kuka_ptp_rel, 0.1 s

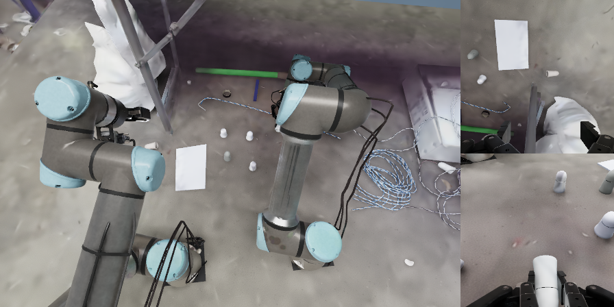R joints 72 -48 77 -79 -83 8, 558 -247 27, -57 31 -76, 47 88 0, 29. L joints 72 -127 111 -103 -81 -14, 374 304 428, 50 1 -87, 1 100 1, 88. Camera -86 40 1007, 47 -3 -88, -11 -99 -2

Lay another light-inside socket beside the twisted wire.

R: PTP_REL {A1 0.00, A2 0.07, A3 0.03, A4 -0.11, A5 0.00, A6 0.00}
R: GRIP(0.0)
